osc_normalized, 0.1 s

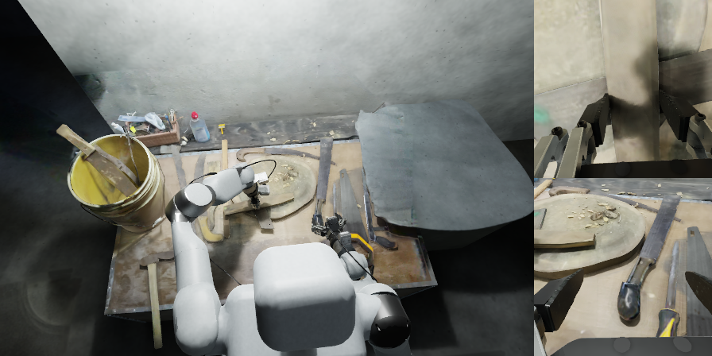R 432 -217 157, 83 10 -55, 14 -99 3, 100. L 560 61 55, 1 -13 -99, -99 -12 1, 51. Camera -45 55 1454, 46 -3 -88, -9 -100 -1

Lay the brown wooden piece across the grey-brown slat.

[0.000, 0.000, 0.000, 0.000, 0.000, 0.000, -1.00, 0.000, 0.000, 0.000, 0.000, 0.000, 0.000, 0.34]
